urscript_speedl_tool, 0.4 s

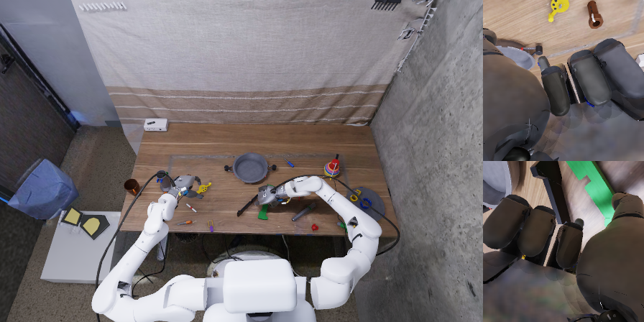R 106 1347 592, 8 97 23, 96 -1 -29, 47, tips -53 -137 234, -52 -191 234, -22 -142 136, 2 -144 130, 17 -149 127. L -221 1191 592, 27 96 2, -28 6 96, 58, tips -78 136 216, -78 204 217, -40 150 120, -16 154 117, 1 158 112. Camera 1402, -1 84 54, 100 2 0

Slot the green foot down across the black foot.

speedl(in_tool([0.001, -0.001, 0.071, 0.00, -0.01, 0.01]), a=5) # right
rq_move(138) # right
set_thumb([0.000, 0.000, 0.000]) # right
set_index([0.000, 0.000, 0.000]) # right
set_middle([0.000, 0.000, 0.000]) # right
set_ring([0.000, 0.000, 0.000]) # right
set_little([0.000, 0.000, 0.000]) # right
speedl(in_tool([0.000, 0.000, 0.000, 0.00, 0.00, 0.00]), a=5) # left
rq_move(93) # left
set_thumb([0.000, 0.000, 0.000]) # left
set_index([0.000, 0.000, 0.000]) # left
set_middle([0.000, 0.000, 0.000]) # left
set_ring([0.000, 0.000, 0.000]) # left
set_little([0.000, 0.000, 0.000]) # left
